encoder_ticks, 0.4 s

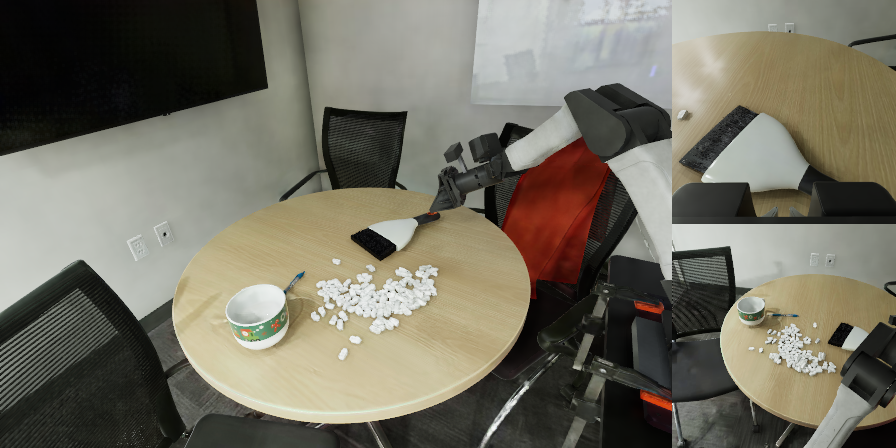R joints -38 133 90 7 -41 -22, 508 -273 87, 88 14 -44, 12 -99 -6, 10. Camera 214 567 548, 53 -69 -49, -82 -56 -10
1614,3559,3072,2125,1582,1803,10

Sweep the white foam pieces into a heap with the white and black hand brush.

1670,3719,3374,1978,1855,1945,10
